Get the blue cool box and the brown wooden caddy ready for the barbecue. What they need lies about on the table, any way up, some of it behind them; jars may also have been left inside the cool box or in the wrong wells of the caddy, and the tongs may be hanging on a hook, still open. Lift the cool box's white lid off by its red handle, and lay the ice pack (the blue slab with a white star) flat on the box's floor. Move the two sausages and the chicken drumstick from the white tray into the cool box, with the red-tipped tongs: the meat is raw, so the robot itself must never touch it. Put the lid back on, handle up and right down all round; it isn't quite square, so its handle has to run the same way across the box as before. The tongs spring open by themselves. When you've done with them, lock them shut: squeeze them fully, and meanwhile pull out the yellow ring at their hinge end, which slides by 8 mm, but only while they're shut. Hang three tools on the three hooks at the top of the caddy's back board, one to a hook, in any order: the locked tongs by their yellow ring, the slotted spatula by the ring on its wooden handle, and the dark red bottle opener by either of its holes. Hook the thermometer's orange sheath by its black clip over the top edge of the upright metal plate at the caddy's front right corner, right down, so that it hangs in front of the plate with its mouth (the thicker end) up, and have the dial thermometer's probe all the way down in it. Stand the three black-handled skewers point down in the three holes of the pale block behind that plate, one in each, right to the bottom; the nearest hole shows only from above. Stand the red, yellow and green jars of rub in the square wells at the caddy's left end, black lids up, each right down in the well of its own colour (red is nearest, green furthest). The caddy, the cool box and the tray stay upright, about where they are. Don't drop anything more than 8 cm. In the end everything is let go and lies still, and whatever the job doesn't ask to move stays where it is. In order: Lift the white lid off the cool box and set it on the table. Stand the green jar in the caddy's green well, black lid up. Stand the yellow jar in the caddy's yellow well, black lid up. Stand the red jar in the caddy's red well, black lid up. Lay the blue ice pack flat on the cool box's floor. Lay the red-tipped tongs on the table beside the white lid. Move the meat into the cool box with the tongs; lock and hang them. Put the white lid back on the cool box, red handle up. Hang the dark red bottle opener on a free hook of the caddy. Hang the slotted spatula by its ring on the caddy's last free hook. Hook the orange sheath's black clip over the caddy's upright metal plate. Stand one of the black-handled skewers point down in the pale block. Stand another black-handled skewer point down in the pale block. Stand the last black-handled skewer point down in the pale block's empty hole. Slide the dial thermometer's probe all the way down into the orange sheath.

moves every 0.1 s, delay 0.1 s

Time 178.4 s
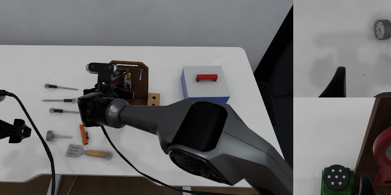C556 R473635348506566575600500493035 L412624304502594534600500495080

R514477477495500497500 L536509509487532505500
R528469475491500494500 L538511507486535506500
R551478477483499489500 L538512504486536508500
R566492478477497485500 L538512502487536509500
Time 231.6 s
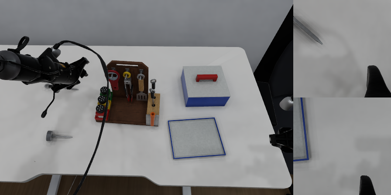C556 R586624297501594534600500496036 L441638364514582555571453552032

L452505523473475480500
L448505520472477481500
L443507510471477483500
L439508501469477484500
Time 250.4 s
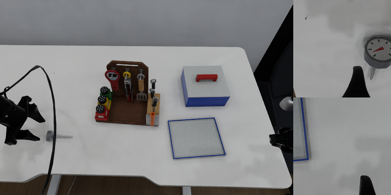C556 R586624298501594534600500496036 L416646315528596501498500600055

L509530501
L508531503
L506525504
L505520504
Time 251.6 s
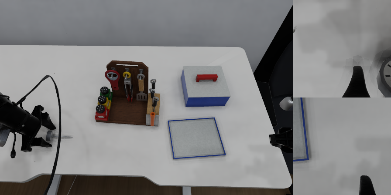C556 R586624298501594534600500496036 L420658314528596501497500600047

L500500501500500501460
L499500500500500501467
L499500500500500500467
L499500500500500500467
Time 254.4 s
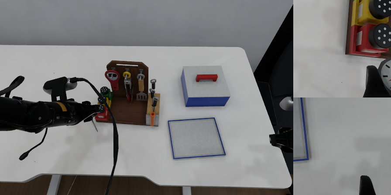C556 R586624298501594534600500496036 L459633324527582550595470498033

L563463515527530504490
L567463512527530503490
L570463504528530503490
L572462499529530502490
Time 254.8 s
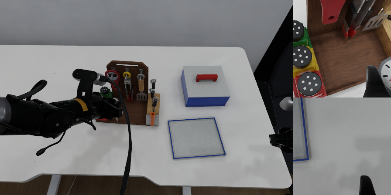C556 R586624298501594534600500496036 L479624327543568559588480458033

L569466494528527501490
L565470491526525500490
L545488495518516499490
L527503500511509499490
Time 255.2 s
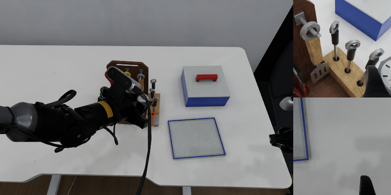C556 R586624298501594534600500496036 L500616324561553559570498429033

L512505503506503498490
L507499503504501498490
L505493503503500498490
L504493503
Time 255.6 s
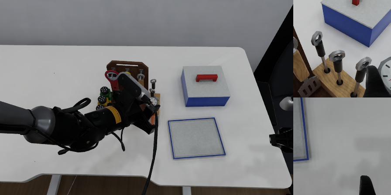C556 R586624298501594534600500496036 L504619323564550558566502425033

L503494503
L503493503
L503494503
L502495502
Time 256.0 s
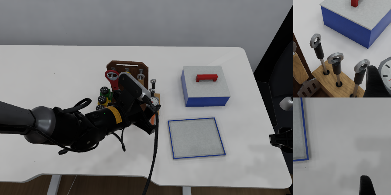C556 R586624298501594534600500496036 L505618323565549558566502425033

L501496502
L500498501
hold
hold
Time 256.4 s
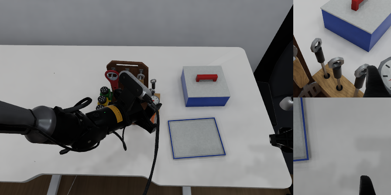C556 R586624298501594534600500496036 L506618324565548559566502425033

hold
L501504501499500501490
L501509502
L501509501
L500508500
L499505500
L499504501
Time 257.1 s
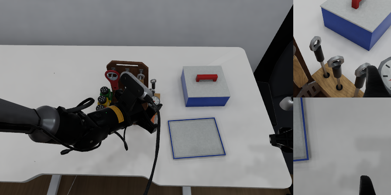C556 R586624298501594534600500496036 L506619324564549559566502425033

L499505501
L498505501
L498505502
L498506503
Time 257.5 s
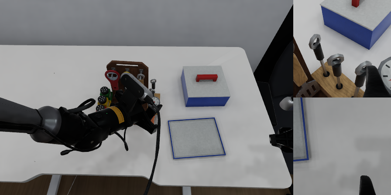C556 R586624298501594534600500496036 L506620324564549559566503425033

L499508502
L499508502
L499506502
L499503501
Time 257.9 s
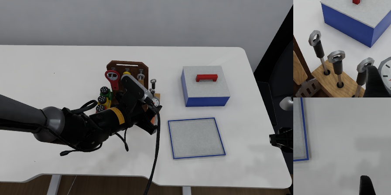C556 R586624298501594534600500496036 L506622325564549559566503425033

L499502501
L499501501
L499501501
L499501501
hold
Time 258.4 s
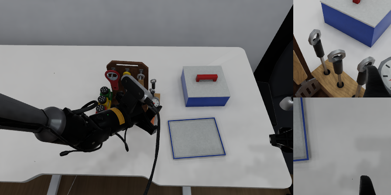C556 R586624298501594534600500496036 L506622325564549559566503425033

hold
hold
hold
L499509500
L499518501500499498490
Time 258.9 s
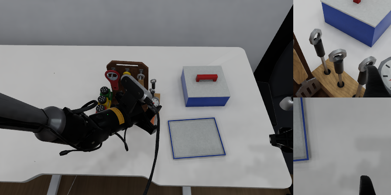C556 R586624298501594534600500496036 L506623325564549559566502425033

L499526501
L499530500
L498526500
L498520500
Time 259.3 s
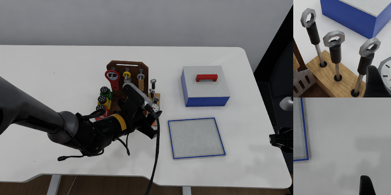C556 R586624298501594534600500496036 L506631325565548559567501426033

L498511500
L498505500
L498501500501500500517
L498502500500500501517
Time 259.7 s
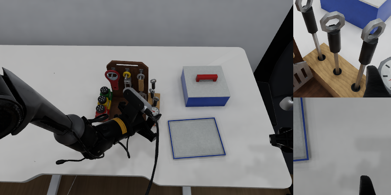C556 R586624298501594534600500496036 L506635325565548559567501425034

L498501500500500501514
L498502499
L499502498
L499502498
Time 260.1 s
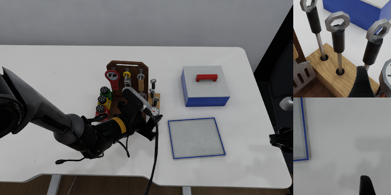C556 R586624298501594534600500496036 L506635326565548559567501426049

L499501498
L499501498
L499501498
L499501499
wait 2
L494496491
L488491484
L469480486499497502500
L455470493499493503500
L437474503497488506500
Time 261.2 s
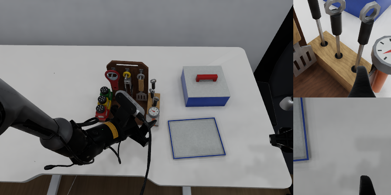C556 R586624298501594534600500496036 L499632321563550559567502426049

L425484510494484509500
L419493507492482510500
L418497502490481510500
L418500494489481510500
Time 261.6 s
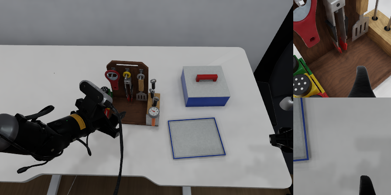C556 R586624298501594534600500496036 L475626323547560565579505438049

L419502488487481509500
L421504481485480508500
L422506477483479508500
L423505472480478506500
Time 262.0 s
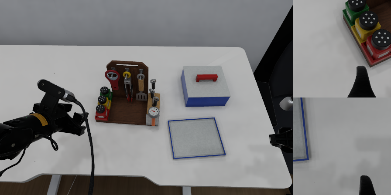C556 R586624298501594534600500496036 L448626320525573564590507457049

L424503470478476504500
L431498468477477501500
L438492470477478498500
L455488476482483497500
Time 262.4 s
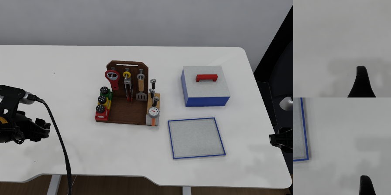C556 R586624298501594534600500496036 L422628310505588547598505481049

L468487479487487496500
L484490488493492497500
L493493496498496499500
L497495502
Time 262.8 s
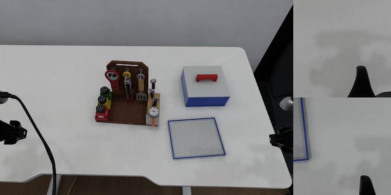C556 R586624298501594534600500496036 L412625304502594533600500495049

L497495504
L498495504
L498495504
L498496503
L499498502
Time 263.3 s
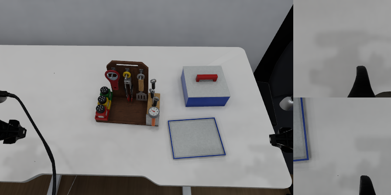C556 R586624298501594534600500496036 L412624304501594534600500496049

hold
hold
hold
R490498494494506509500
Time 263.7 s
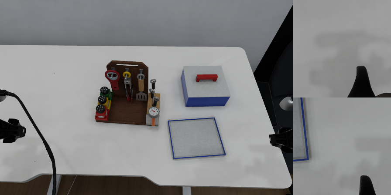C556 R586624298501594534600500496036 L412624304501594534600500496049

R481496489489513517500
R472498484483518524500
R468503482480520527500
R466508483479520528500
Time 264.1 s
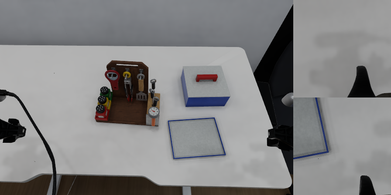C556 R581623295489596524597515483036 L412624304501594534600500496049

R465510486479519528500
R465509489480519527500
R465507491480520527500
R466505494480521527500
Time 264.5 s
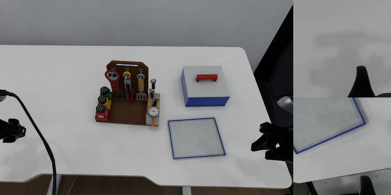C556 R570626291464593509583536457036 L412624304501594534600500496049

R466504496479521527500
R467502499479521526500
R469501501479522526500
R471499504480522525500
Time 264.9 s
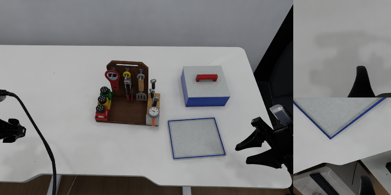C556 R560628290441580501558544431036 L412624304501594534600500496049

R473498506480523525500
R475497508479523525500
R476496509479523525500
R479496511479524525500
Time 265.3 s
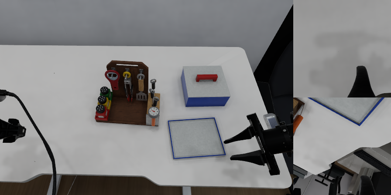C556 R552628294423563504527538412036 L412624304501594534600500496049

R482496513478525525500
R488496509485517518500
R492495504492509511500
R495495500497503506500
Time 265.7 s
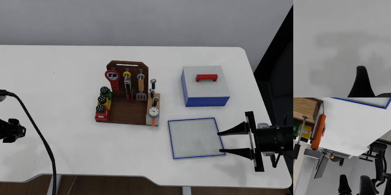C556 R548629299413548513499524403036 L412624304501594534600500496049

R496496498498502504500
R496496498498502504500
R496496497498501504500
R497497497498501503500
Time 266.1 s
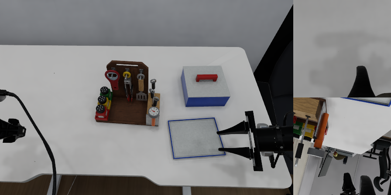C556 R547628299413547514497523403036 L412624304501594534600500496049

R498498498
hold
hold
hold
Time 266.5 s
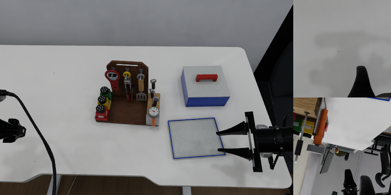C556 R547628298412545514496522403036 L412624304501594534600500496049

hold
hold
hold
hold
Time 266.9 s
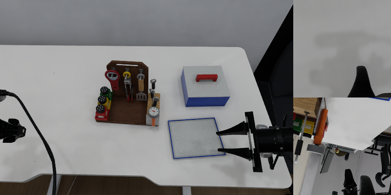C556 R547628298412545514496522403036 L412624304501594534600500496049

hold
hold
hold
hold
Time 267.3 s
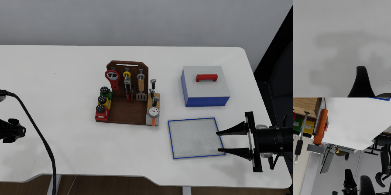C556 R547628298412545514496522403036 L412624304501594534600500496049

hold
hold
hold
hold
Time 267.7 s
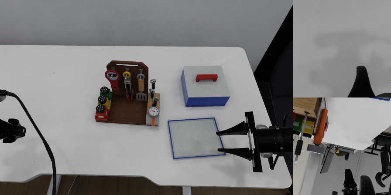C556 R547628298412545514496522403036 L412624304501594534600500496049

done
